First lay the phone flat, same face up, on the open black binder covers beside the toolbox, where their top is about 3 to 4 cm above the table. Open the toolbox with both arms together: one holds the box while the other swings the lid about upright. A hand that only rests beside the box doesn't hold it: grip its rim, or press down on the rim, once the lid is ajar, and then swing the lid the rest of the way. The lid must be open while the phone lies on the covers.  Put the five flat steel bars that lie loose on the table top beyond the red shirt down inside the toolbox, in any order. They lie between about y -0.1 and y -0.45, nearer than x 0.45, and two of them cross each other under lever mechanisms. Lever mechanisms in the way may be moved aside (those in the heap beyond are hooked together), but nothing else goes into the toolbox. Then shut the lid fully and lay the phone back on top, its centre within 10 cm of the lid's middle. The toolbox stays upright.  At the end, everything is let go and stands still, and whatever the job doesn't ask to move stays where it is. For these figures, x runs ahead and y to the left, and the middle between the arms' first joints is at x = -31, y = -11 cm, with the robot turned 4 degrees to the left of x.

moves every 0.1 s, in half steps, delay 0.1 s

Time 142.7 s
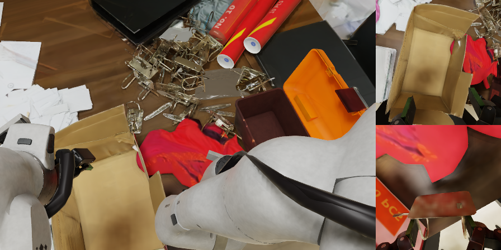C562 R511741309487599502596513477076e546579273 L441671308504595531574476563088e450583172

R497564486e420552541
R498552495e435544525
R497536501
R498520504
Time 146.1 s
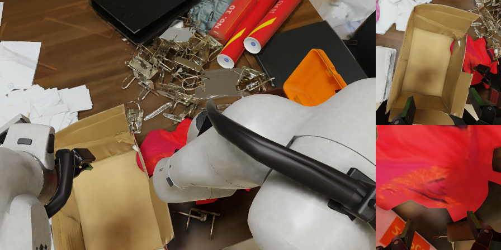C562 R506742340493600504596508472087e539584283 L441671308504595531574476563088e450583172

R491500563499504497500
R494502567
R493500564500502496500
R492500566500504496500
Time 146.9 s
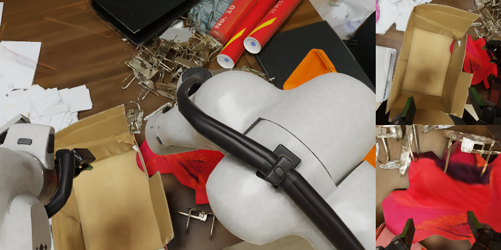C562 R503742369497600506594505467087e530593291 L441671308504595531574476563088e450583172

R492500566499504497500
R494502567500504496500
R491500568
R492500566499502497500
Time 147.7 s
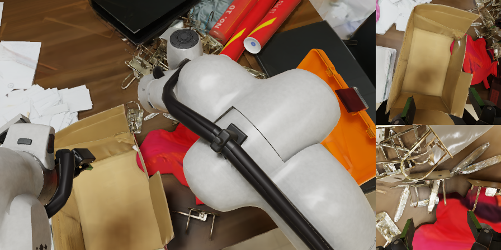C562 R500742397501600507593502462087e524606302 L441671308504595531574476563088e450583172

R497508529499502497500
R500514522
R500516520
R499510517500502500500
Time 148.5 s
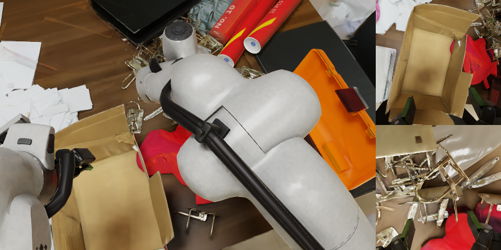C562 R498745405503600507592500461087e522613307 L441671308504595531574476563088e450583172

R502506512
R500504504
hold
hold
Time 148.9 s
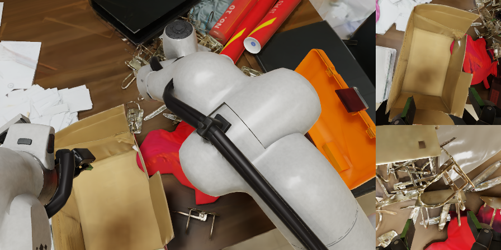C562 R498747407503600507592500461087e523615309 L441671308504595531574476563088e450583172

hold
hold
hold
hold
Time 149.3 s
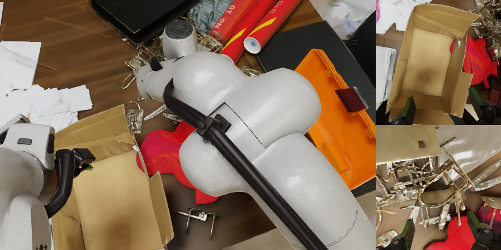C562 R498747407503600507592500461087e523615309 L441671308504595531574476563088e450583172

hold
R503510499500502500500
R503522499
R502532501
R498530504
R498522506
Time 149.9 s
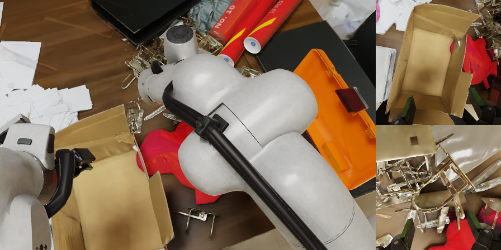C562 R499751406503600507592500460087e522617310 L441671308504595531574476563088e450583172

R498512506
R498512504
R497514503
R498518504
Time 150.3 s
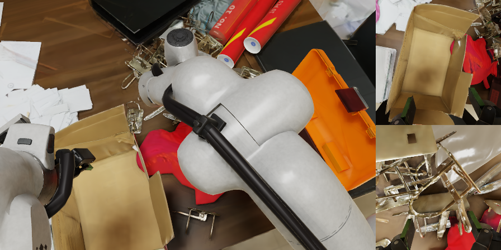C562 R499754406503600507592500460087e522619311 L441671308504595531574476563088e450583172

R498514504
R498508504
R497506503
R498506504500500500465
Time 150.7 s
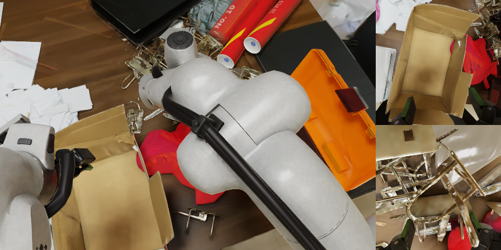C562 R499756406503600507592500460087e522620311 L441671308504595531574476563088e450583172

R498504504500500500465
R498502504500500500467
R499502502500500500475
R499502502500500500476
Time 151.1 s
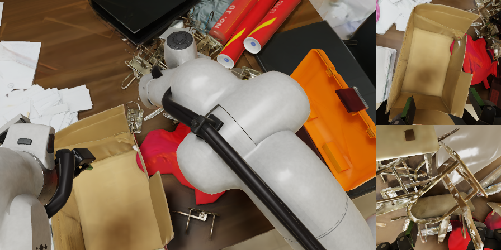C562 R499756407503600507592500460076e522621312 L441671308504595531574476563088e450583172

R499502502500500500476
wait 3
R500488500
R499476497
R499434487
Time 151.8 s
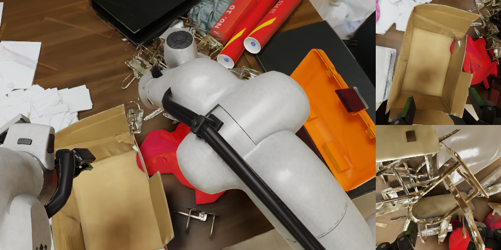C562 R499756407503600507592500460076e522619311 L441671308504595531574476563088e450583172

R500400474
R514422450
R528468434500496500490
R534502440503494499490
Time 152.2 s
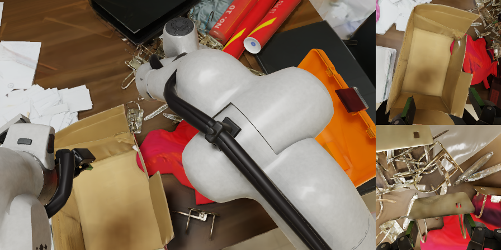C562 R499741400502600506592500460076e524608304 L441671308504595531574476563088e450583172

R528494444504494502490
R525488439
R528492438501496503490
R528496438502494501490
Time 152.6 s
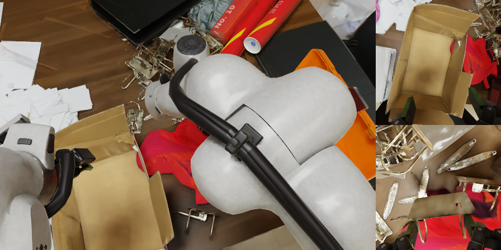C562 R506741388502600507593501464076e528600299 L441671308504595531574476563088e450583172

R526496437501494503490
R527494440
R527494440501496503490
R526494437502494501490
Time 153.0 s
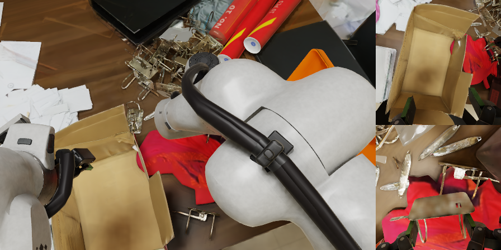C562 R511741376501600507594502467076e532593294 L441671308504595531574476563088e450583172

R525496439
R526494437501494503490
R529494436501494503490e540470482
R527494440501496503490
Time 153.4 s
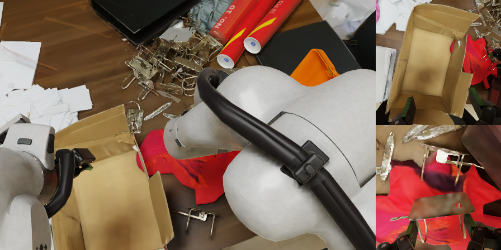C562 R517741364500600507596502471076e537588289 L441671308504595531574476563088e450583172

R527496440502494501490
R528496438500494500490
R525494439501496503490
R525494439501496503490
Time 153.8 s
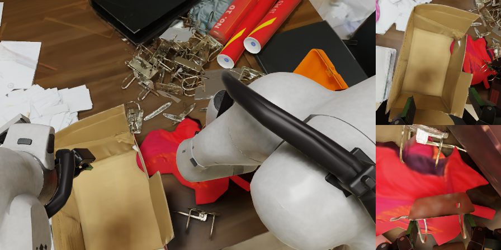C562 R523740351499600508596503474076e543583286 L441671308504595531574476563088e450583172

R528496438501494503490
R527496440502494501490
R525494441501494503490
R526496437501494503490
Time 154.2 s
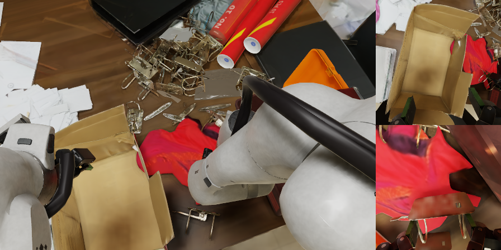C562 R529740339498600508597504478076e549580282 L441671308504595531574476563088e450583172

R527496440
R527496440502496501490
R524496436501494503490
R526496442501494503490
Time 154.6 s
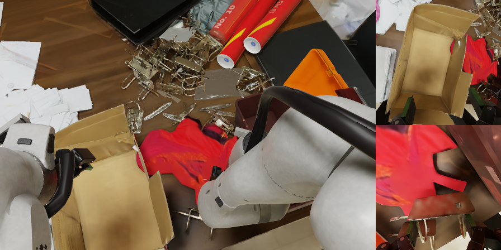C562 R534740326497600508598504481076e554577279 L441671308504595531574476563088e450583172

R526518452501494503490
R517538459502496505490
R514552460502496505490e546560675
R506556464501498507490e553576689
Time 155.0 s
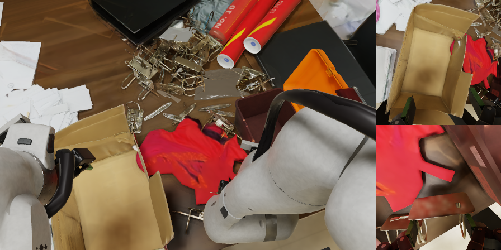C562 R540743319499600508599502483076e557579284 L441671308504595531574476563088e450583172

R489548474502498510490e556580673
R484538487502500510490e548574635
R494528500
R499514502
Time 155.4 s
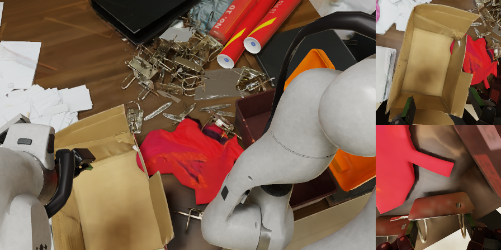C562 R540752315495600508598507483076e564592311 L441671308504595531574476563088e450583172

R494508500
R503512499
R506514502e492514514
R501510503e487508505
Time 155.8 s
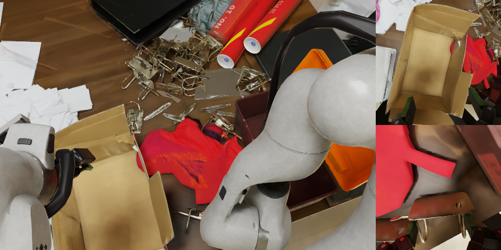C562 R539755315495600508598506484076e563596315 L441671308504595531574476563088e450583172

R500506500
R501504498
R502504501
R503504499500498500514
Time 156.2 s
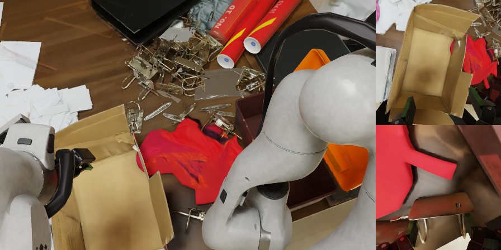C562 R539756315495599509598506484076e561597316 L441671308504595531574476563088e450583172

R502502496498498499511
R502502496498500499511e488496493
R502500501501500498505e488496493
hold
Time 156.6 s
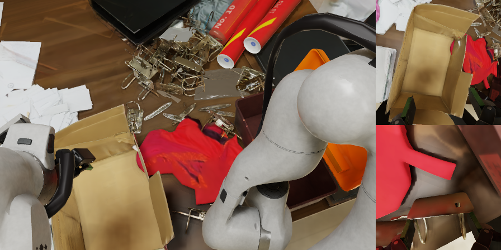C562 R539757315495600508599506484087e561597317 L441671308504595531574476563088e450583172

hold
hold
hold
hold
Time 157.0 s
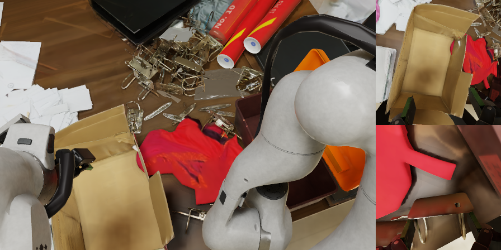C562 R539757315496600508599506484087e560596315 L441671308504595531574476563088e450583172

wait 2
R498468499
R498436499
R490422520500504500500
R481436540500508500500
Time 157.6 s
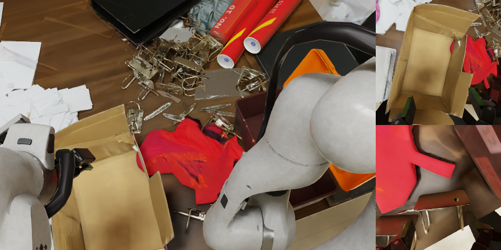C562 R539748316496599509599506484087e559587303 L441671308504595531574476563088e450583172

R467474558498512499489
R468500562499512497489
R475512565500514496492e432518491
R466508581502516496494e431518484
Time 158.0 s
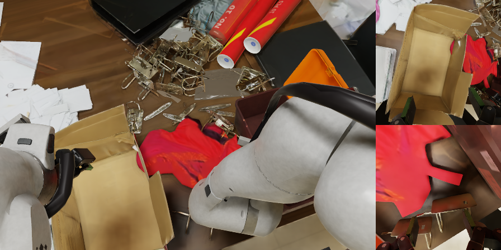C562 R535743324497600509597505477076e553579285 L441671308504595531574476563088e450583172

R457502593501518498494e433518479
R458502595502518496494e438520487
R463504599502518494494e437526495
R466504592502516494494e441528501
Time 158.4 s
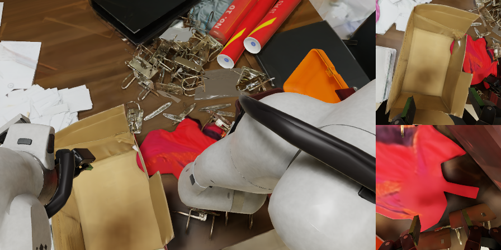C562 R528743337498600509594505467070e543582283 L441671308504595531574476563088e450583172

R473506569502512496494
R478506558502512496493
R475504565502512496493
R474506563502510496494
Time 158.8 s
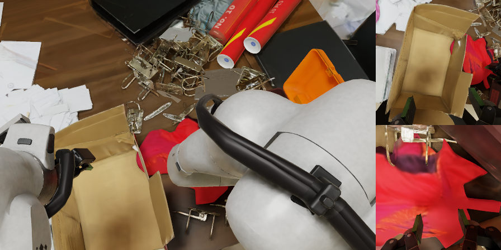C562 R521744352501599510591503458059e534587284 L441671308504595531574476563088e450583172

R475508561501510498494
R476506564501512498494
R473506565499512497494
R476506564500512496492
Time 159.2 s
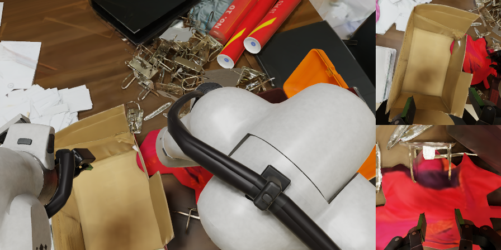C562 R515745364503599511587503450051e527593286 L441671308504595531574476563088e450583172

R473506565502512496493
R474506563502512496493
R476508564502512496491
R475506565502512496493
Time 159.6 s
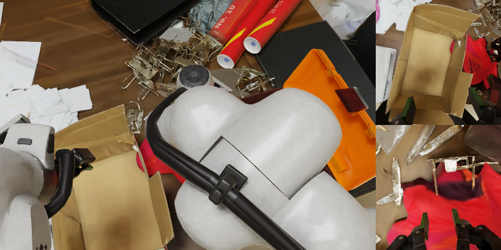C562 R509746377506599511581502442042e521600289 L441671308504595531574476563088e450583172

R474504563501510498495
R476506564499510497494
R479506561501512498494
R480506554502510496494
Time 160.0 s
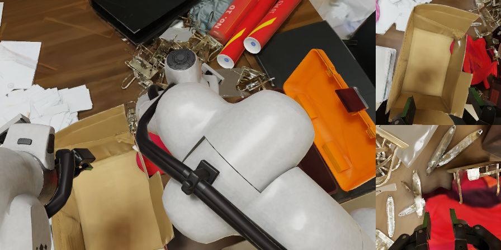C562 R503746389508599510576501435034e516608293 L441671308504595531574476563088e450583172

R485506537502506496500
R490512528499504497500e498524521
R496518524500504500500e501522524
R498518525
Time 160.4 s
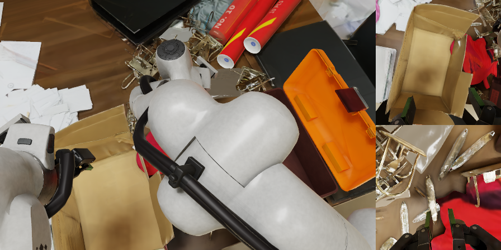C562 R500748396509599510573500431030e514614296 L441671308504595531574476563088e450583172

R497516518501502498500
R494514515
R496512514
R500512515500502500500
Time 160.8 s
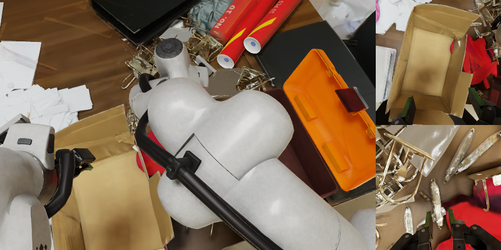C562 R499750399510599510572500430030e513617299 L441671308504595531574476563088e450583172

R498512514
R497512512500502500500
R499508508
R500504504
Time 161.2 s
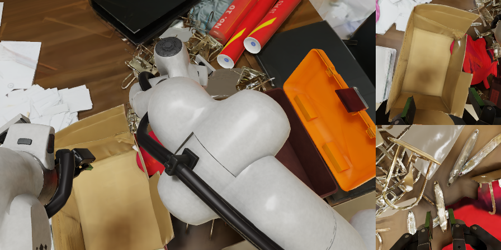C562 R498752401510599510571500429030e513619301 L441671308504595531574476563088e450583172

R501502503
R503502503
R503502503
R501502503
hold
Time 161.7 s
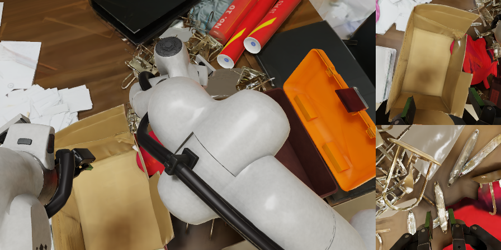C562 R499752401510599510570500429030e513620301 L441671308504595531574476563088e450583172

hold
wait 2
R502514501501496498500
R503528503501492498500
R503534503502494501500
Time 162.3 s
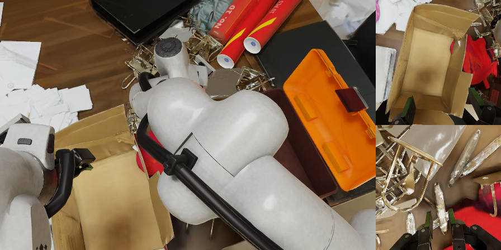C562 R499754401511599510572499431030e513621301 L441671308504595531574476563088e450583172

R500528504
R499518502
R497516501
R497516501
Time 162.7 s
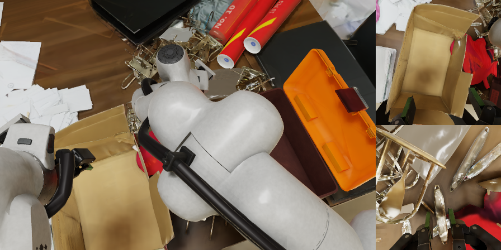C562 R499759401510599510573500432030e513624303 L441671308504595531574476563088e450583172

R498514504
R498510504
R499510502
R500508500
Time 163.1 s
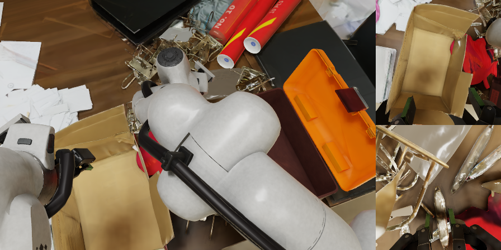C562 R499762401510599510573500432030e512626304 L441671308504595531574476563088e450583172

R497508501
R497504501500500500470
R499502502500500500470
R499500502500500500472
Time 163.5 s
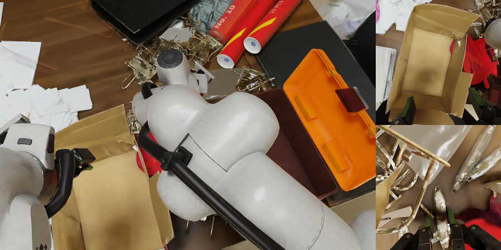C562 R499763401510599511573500432023e512627304 L441671308504595531574476563088e450583172

R502500501500500500482
R500500500500500500485
R500500500500500500485
R500500500500500500485
hold
R500488500
R500476500
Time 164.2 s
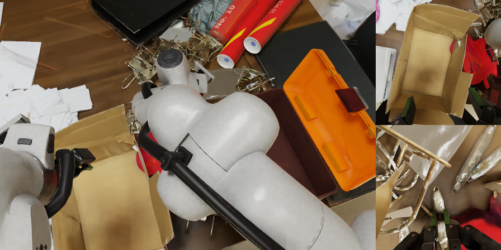C562 R499763402510599511573500432015e512626304 L441671308504595531574476563088e450583172

R530446491
R562424480500496500490
R578414474
R571418475500496500490
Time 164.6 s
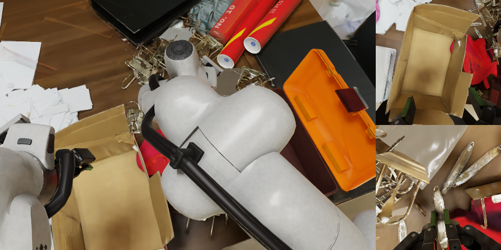C562 R507751400510599511574500433015e516616301 L441671308504595531574476563088e450583172

R566424476501494498490
R568422476500494500490
R571420475500496500490
R570420477500496500490
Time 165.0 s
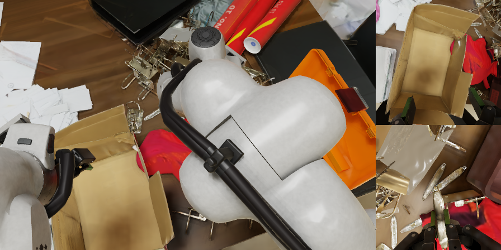C562 R522735396509599511577500436015e525600296 L441671308504595531574476563088e450583172

R569424475500494500490
R570426473e571436465
R572452474498496499490
R566476476498494499490
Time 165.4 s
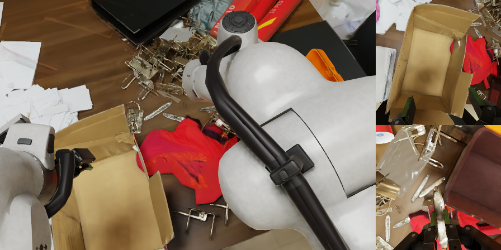C562 R537719392508599512579501438015e537588289 L441671308504595531574476563088e450583172

R555494482
R550514484503496499490
R551530482500494500490
R550538484500494500490
